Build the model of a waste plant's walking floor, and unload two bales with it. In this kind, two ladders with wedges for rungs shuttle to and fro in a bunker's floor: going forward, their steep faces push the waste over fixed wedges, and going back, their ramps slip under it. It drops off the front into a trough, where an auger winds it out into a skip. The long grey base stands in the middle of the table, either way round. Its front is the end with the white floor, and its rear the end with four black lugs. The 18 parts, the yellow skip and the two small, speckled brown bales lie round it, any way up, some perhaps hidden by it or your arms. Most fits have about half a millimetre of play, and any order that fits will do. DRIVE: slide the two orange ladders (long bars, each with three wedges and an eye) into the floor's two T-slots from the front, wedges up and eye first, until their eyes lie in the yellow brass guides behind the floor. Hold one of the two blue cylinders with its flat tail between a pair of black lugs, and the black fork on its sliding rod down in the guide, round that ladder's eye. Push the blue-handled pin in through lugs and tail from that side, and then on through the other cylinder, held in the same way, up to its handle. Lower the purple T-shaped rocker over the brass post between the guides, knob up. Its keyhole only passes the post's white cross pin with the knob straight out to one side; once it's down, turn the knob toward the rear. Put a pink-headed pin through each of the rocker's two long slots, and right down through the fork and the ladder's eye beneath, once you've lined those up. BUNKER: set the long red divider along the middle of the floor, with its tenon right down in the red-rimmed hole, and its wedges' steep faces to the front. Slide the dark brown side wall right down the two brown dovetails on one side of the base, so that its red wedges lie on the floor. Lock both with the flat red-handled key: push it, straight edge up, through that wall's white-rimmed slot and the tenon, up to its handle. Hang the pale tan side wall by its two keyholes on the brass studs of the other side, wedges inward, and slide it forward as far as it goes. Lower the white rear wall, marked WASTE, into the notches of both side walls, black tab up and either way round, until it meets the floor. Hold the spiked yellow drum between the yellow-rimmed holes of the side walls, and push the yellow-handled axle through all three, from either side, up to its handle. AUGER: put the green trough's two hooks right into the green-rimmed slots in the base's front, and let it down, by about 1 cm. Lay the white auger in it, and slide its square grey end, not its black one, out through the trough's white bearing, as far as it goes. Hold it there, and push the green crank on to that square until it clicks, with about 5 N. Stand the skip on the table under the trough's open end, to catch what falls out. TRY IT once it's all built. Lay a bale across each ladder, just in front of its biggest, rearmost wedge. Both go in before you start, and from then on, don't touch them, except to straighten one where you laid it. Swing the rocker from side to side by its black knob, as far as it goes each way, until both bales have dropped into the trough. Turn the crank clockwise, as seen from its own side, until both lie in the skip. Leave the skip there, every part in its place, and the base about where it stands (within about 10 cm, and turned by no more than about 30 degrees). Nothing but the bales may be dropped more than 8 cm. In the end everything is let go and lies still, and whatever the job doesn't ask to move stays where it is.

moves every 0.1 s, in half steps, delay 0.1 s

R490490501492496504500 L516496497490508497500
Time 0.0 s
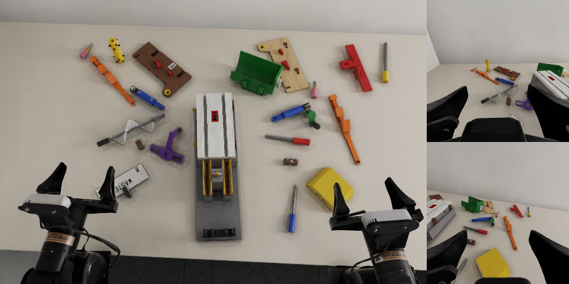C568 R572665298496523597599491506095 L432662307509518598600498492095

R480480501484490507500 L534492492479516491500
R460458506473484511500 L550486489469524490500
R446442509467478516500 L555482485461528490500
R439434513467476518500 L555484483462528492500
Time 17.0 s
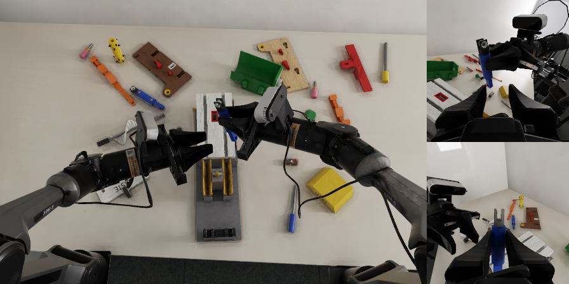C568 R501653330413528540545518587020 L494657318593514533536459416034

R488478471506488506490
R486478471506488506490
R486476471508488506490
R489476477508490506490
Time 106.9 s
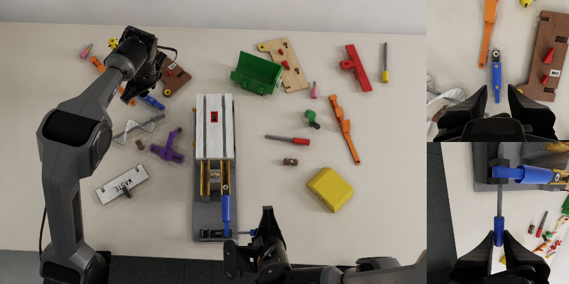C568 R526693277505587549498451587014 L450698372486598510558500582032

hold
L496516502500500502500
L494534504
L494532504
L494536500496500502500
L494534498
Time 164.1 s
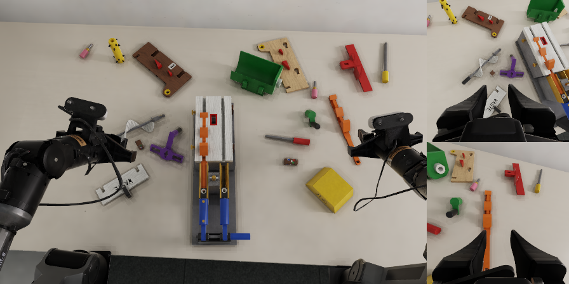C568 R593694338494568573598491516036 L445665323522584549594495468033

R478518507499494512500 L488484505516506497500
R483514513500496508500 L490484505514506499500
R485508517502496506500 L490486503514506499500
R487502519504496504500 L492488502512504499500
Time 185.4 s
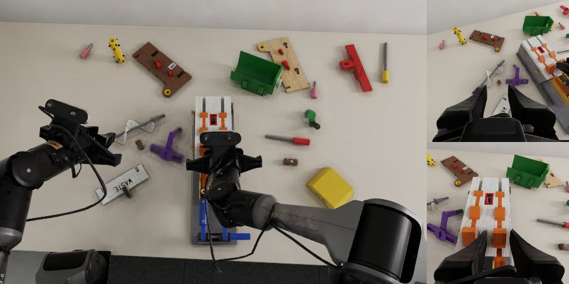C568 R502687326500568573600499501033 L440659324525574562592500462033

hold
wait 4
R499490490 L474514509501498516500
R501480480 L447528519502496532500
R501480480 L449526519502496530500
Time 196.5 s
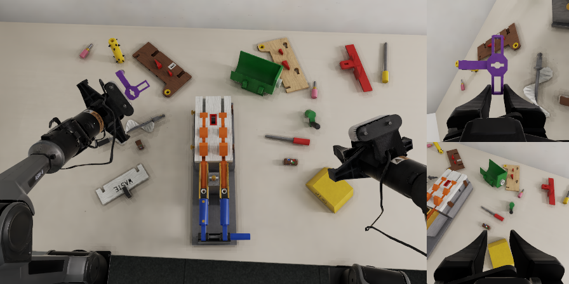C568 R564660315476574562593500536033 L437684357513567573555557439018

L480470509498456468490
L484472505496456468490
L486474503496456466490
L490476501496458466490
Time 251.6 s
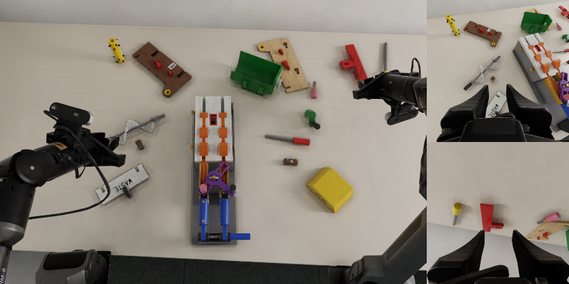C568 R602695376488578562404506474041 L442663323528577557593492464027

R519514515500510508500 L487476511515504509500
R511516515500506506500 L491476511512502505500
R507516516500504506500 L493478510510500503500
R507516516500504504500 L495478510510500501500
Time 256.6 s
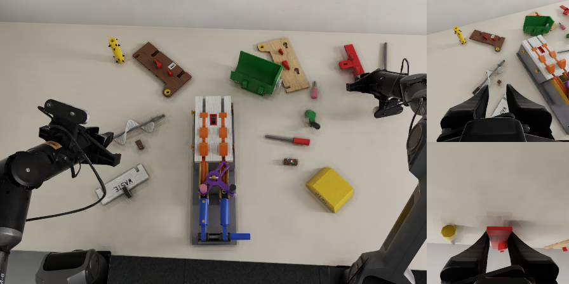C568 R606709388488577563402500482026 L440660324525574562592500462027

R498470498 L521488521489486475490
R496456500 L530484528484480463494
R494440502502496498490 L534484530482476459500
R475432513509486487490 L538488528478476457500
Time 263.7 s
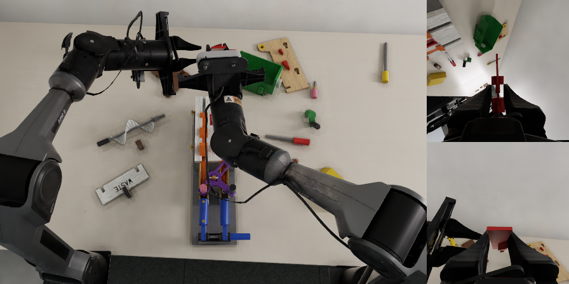C568 R499638361489514598599506510026 L490650365581548534495448585018

L521508509
L514504505
L512504505
L514504507
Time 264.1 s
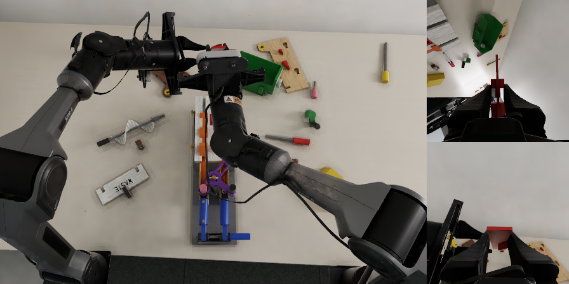C568 R499638361489514598599506510026 L492651367581548534495448585018

L516506507
L518508507
L512506505
L508502504
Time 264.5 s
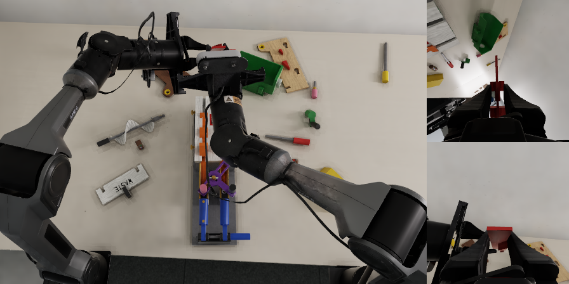C568 R499638361489514598599506510026 L494652368581548534495448585018

L504498502
hold
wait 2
L502500500498498500482
L502500500498498500482
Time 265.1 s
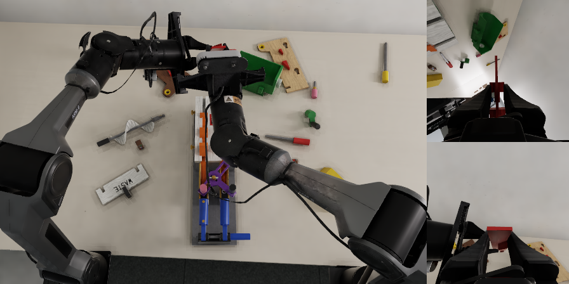C568 R499638361489514598599506510026 L495652368581548535494448585012

L500500500498498500495
hold
hold
hold
hold
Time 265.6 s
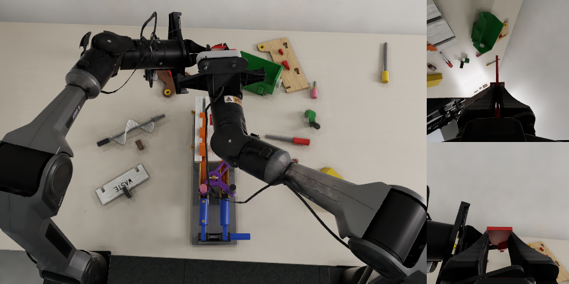C568 R499638361489514598599506510026 L495652368581548534494449586003

hold
hold
hold
R498500500500500500514
R498500500500500500514
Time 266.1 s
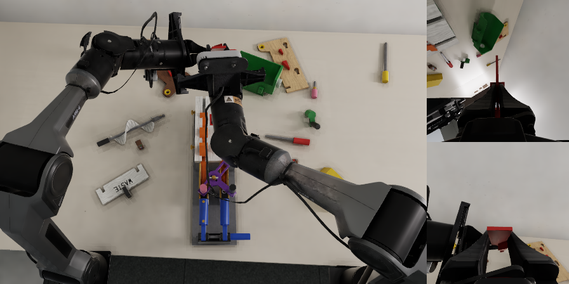C568 R499638361489514598599506510027 L495653368580549534494449586003

R498500500500500500510
L500498496504504502497
L502498494506506502497
L502500496504506502497
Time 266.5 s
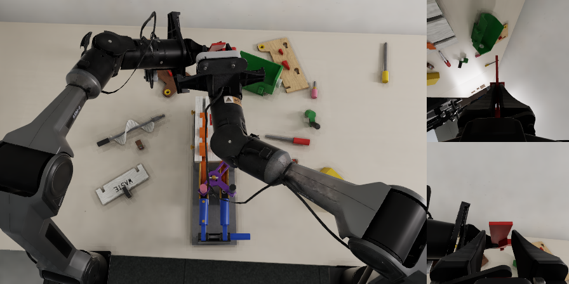C568 R499638361489514598599505510038 L495653369580549536491451587003

L500500496
hold
hold
hold
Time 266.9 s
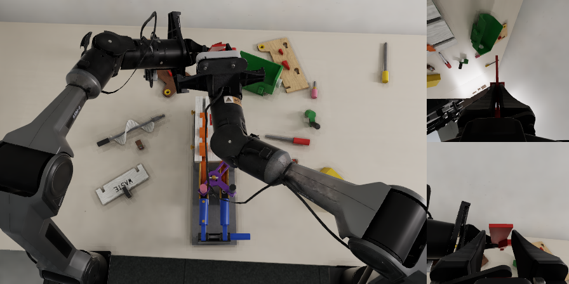C568 R499638361489514598599505510038 L495653368580549536493449586003

hold
hold
hold
R501500484 L502500500
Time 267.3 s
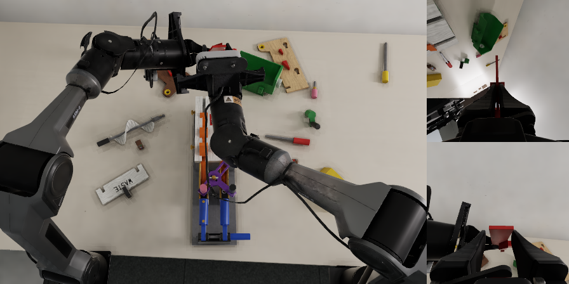C568 R499637361489514598599506510038 L495653368580549535493449586004

R502498470 L502500502
R506498458
R509498451
R513498449
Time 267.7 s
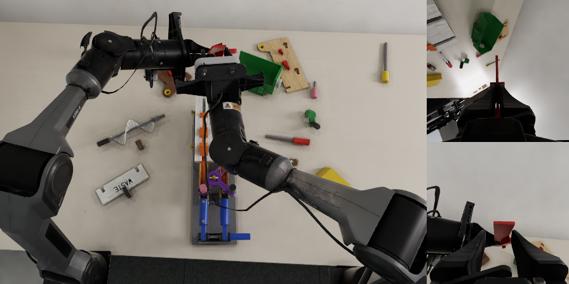C568 R498636356488513598599505511038 L495653368580549535493449586004

R513498447
R509494443500490502500
R507488442504480502500
R517508479512470499500
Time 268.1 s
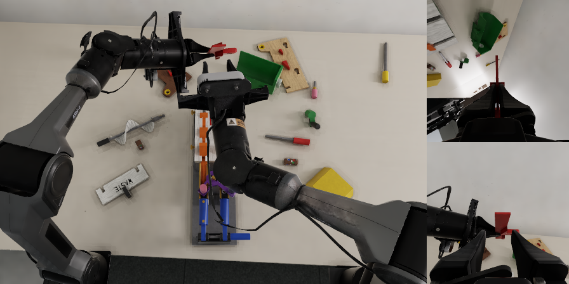C568 R499635348487513598599505513038 L495652368580548535493449586004

R523530517518462495500
R530558534513466489500
R536572536507472484500
R536578530505478482500
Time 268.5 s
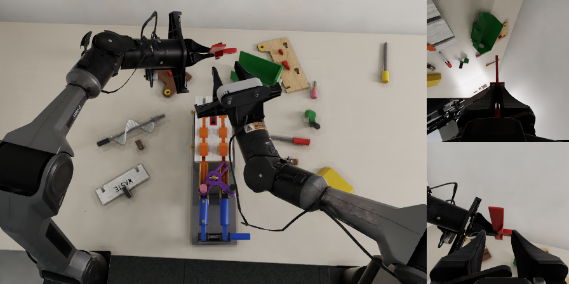C568 R504639350470505595595501530038 L495652368580548535493449586004

R525562521501486486500
R525572513497484482500
R528578508499482478500
R534586506499482476500
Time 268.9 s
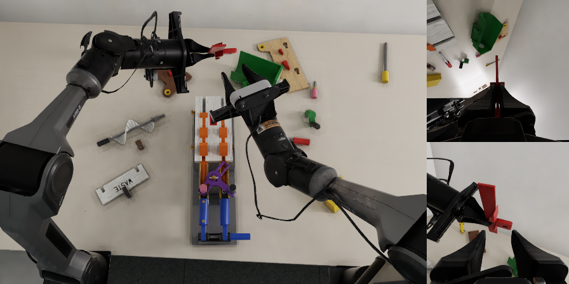C568 R508648353461506592592491539038 L495652368580548535493449586004

R530594496497476474500 L509510483505508512497
R529594488497474472500 L518518469507518522497
R523574487497478478500 L518518469507518522497
R519574477495476476500 L522518461507522526497
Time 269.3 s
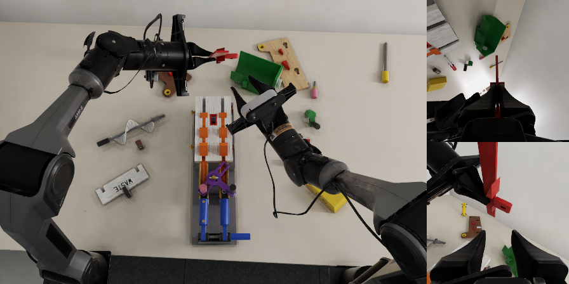C568 R513661353451513586583478551038 L496655366578553532501447585004

R520578471495474472500 L522520455507526528497
R517564475495480478500 L516514463507520522497
R516568465495476476500 L514514461509522524497
R518570459497472476500 L512516461511524527497
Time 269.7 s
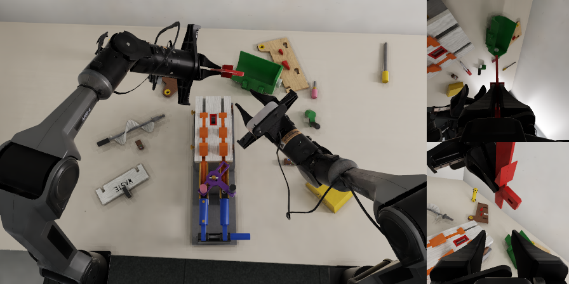C568 R515670349442521579572468562038 L499658361574562525518446582004

R523578449497468472500 L510516457514530533497
R521580439496464468500 L508514456516532537497
R520574433498462468500 L504514460516530537497
R520570431500462468500 L500514462518528537497
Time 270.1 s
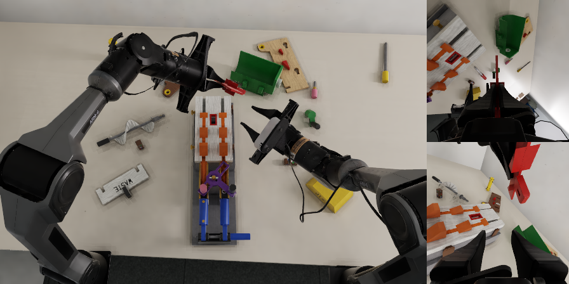C568 R518680342432531567554458573038 L501662354565574517541446574004

R520566427500460470500 L496514466520528537497
R522562423501460472500 L493510472520528537497
R522558419503460474500 L489506477522526537497
R522554419503460476500 L487504481522524537497
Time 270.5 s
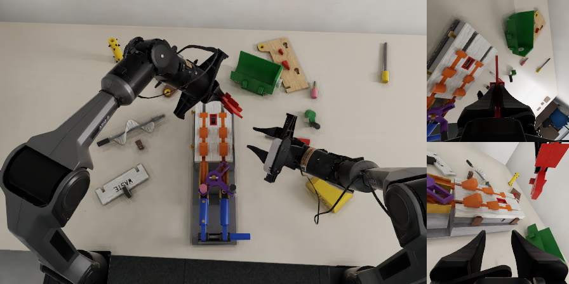C568 R521689331425541551528449582038 L501666349552584514563451561004

R515540439499472484500 L489500489517516525497
R510524463498486492500 L490498493517518525497
R507514480496496498500 L488496493520520529497
R507510488 L488496495524524535497
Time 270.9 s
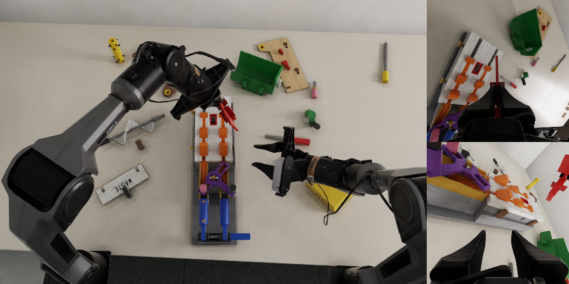C568 R522693323421547540510445583038 L499668347539591517576458549004

R505510490494502502500 L486498495526524537497
R505510490494502502500 L484496501528524537497
R505510490494502502500 L484494503528524535497
R506508492 L486492507528524535497
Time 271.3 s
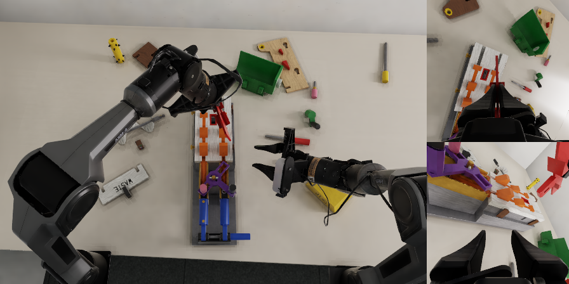C568 R523694323421547540510446583038 L497669346524594524589469532004

R504506496 L488490509530524534497
L491490513532524534497
L495490514532524534497
L499496516532524534497
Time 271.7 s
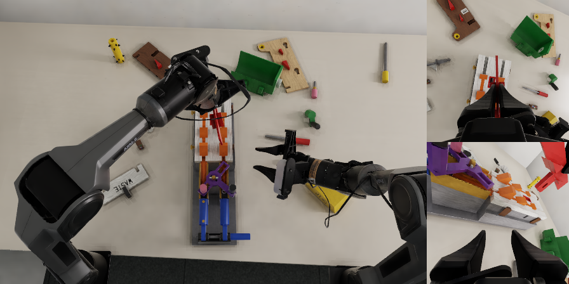C568 R523695322421547540511447584038 L496668348510593536597483517004

L501504516532526534497
L503518512521520525497
L502526508513512515497
L504526506506506506497
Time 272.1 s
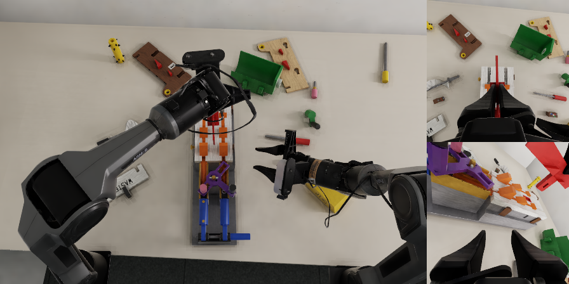C568 R523695322421547540511447584038 L496668350500588548600498503004

L504524504504504504497
L504522502504504502497
L504522502504504504497
L504522502504504502497
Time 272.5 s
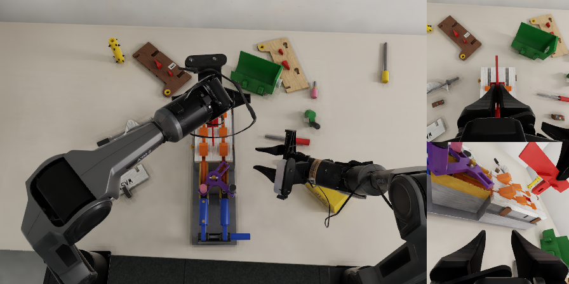C568 R523695322421547540511447584038 L496671350499587549600500502004

L504516502
L504510500
L504506500
L502504500
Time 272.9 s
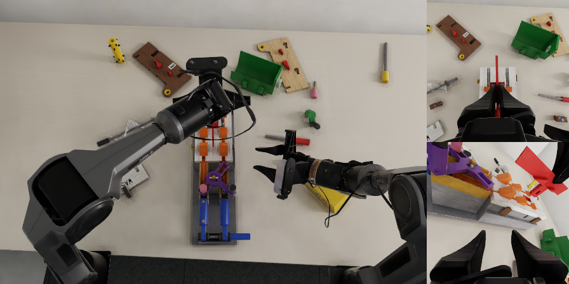C568 R523695322421547540511447584038 L496673350499587550600500501004

L502506500
L502506500
L502504500
hold
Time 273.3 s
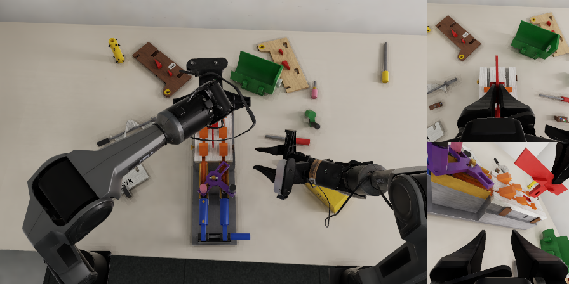C568 R523695322421547540511447584038 L496674350499587550600500500004

hold
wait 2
L500504498
L502508496500500502497
L502512496
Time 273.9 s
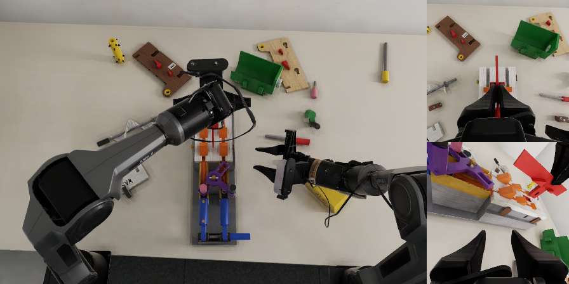C568 R523695322421547540511447584038 L496674350499586550600501500004

L502512496
L502510498
L500506498
hold
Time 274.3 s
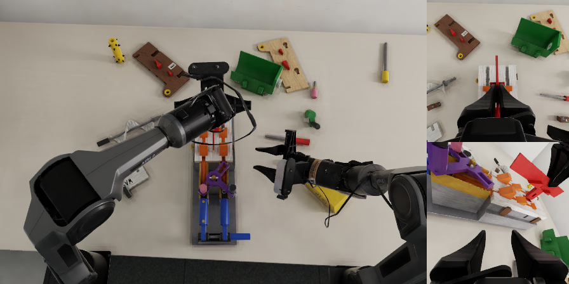C568 R523695322421547540511447584038 L496676350499586551600501500004

hold
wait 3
L500502498
L500504498
L500504498
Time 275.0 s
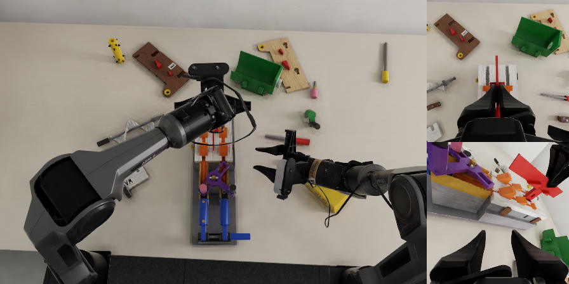C568 R523695322421547540511447584038 L496676349499586550600502500004

L500504500
L500504500
L500504502
L500506502
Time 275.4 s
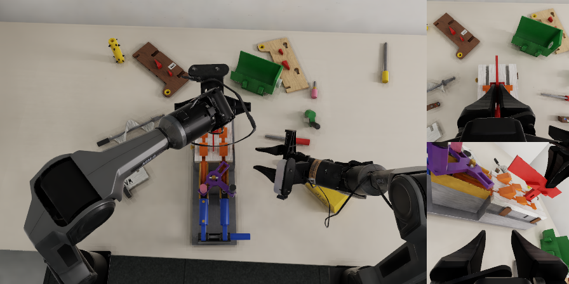C568 R523695322421547540511447584038 L496677349499586551600501500004

L500506502
L500508502
L500508502
L500508502
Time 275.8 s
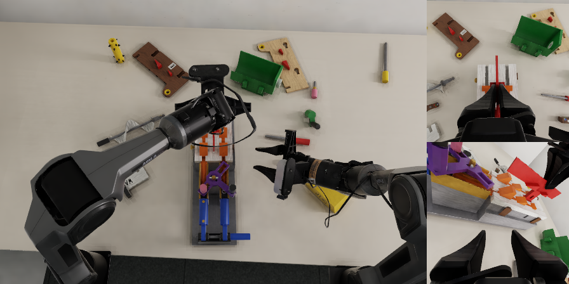C568 R523695322421547540511447584038 L497677350499586551600501500004

L500506502
L500504500
hold
hold
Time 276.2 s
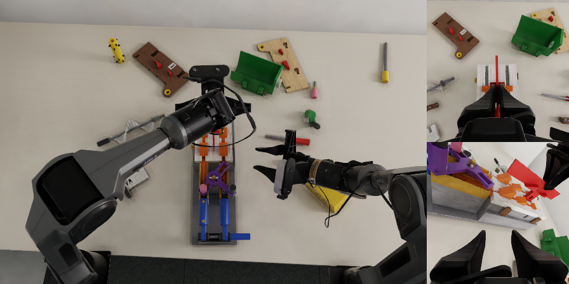C568 R523695322421547540511447584038 L497678350499586551600502500004

hold
L500510500
L500520500
L500526502
L500526502
L500518500
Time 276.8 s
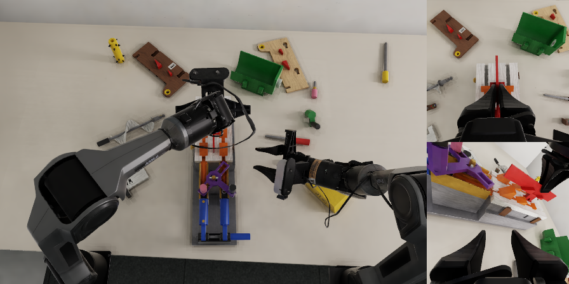C568 R523695322421547540511447584038 L497681350499586551600502500004

L500514500
L500514500
L500516500
L500516500
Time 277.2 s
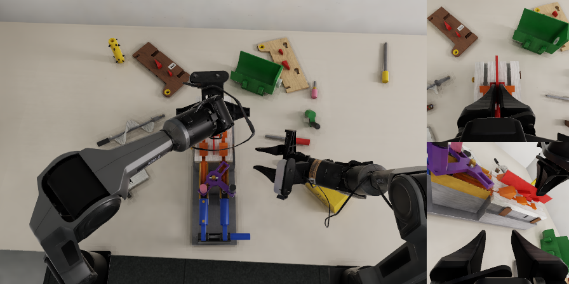C568 R523695322421547540511447584038 L496684350499586551600501500004

L500516502
L500516500
L500512500
L500508500
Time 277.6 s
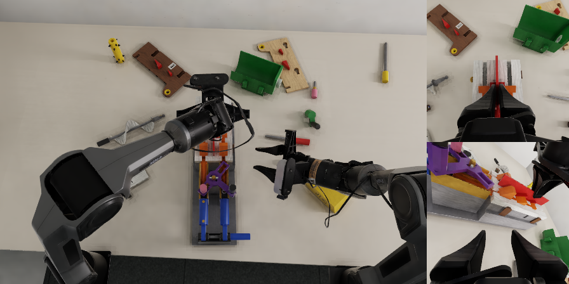C568 R523695322421547540511447584038 L496686350499586551600501500004

L500508500
L500506500
L500508500
L500506500
L500506500
L500506500
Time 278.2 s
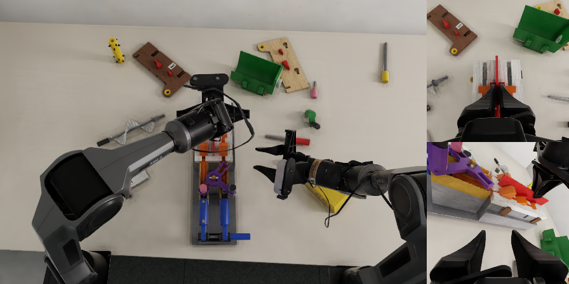C568 R523695322421547540511447584038 L496686350499586551600501500004

L500506500
L500506500
L500506500
L500506500
L500506500
L500504500500500500514
L500500500500500500514
L500500500500500500511
L498494500
L498492500
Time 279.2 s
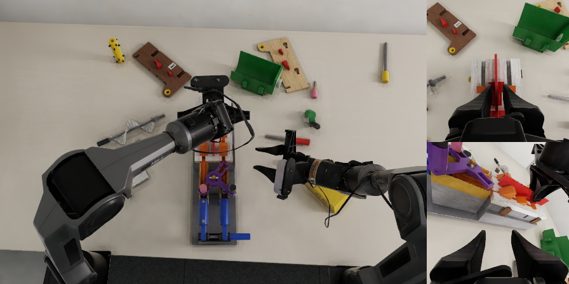C568 R523695322421547540511447584038 L497687350499586551600501500016

L498492500
L496492500
L496492500
L498492500
L498494500
L498494500
L500494502
L500494502
L502494502
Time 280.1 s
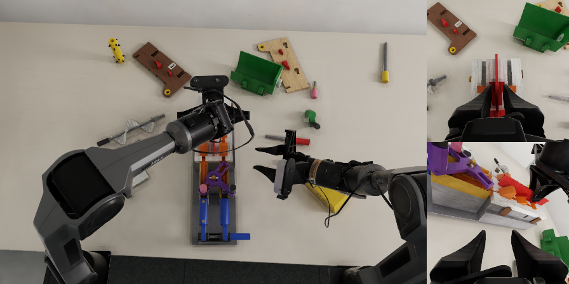C568 R523695322421547540511447584038 L497687350499586551600501500016

L502494502
L502496500
hold
hold
